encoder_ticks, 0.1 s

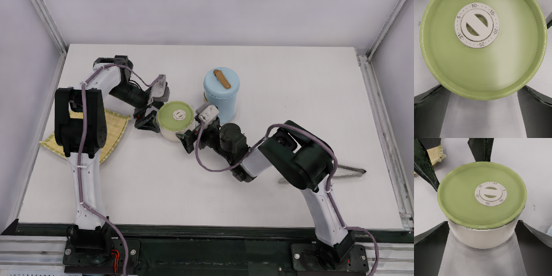R joints 45 126 52 69 -4 0, 373 88 65, 65 76 -8, 76 -65 0, 79. L joints -3 130 101 -66 52 95, 412 177 52, -9 -78 -62, -100 9 3, 78. Camera -175 13 945, 50 2 -87, 2 -100 0
2562,3479,2643,2829,1999,2047,79,2016,3533,3196,1294,2641,3127,78

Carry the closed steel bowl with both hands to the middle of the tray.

2570,3476,2658,2847,1989,2051,79,1990,3515,3184,1297,2672,3106,78
